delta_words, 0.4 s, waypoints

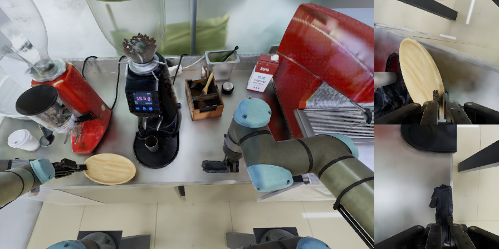R 144 633 212, 0 100 -3, 1 -3 -100, 9. L -443 717 214, 69 68 25, -64 73 -22, 8. Camera 784, -1 86 51, 100 1 0

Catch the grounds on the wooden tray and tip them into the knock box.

R left 130 near 10 tipnear 1 close 9 L left 14 down 40 away 10 tipnear 2 ccw 1 tipleft 5 close 7
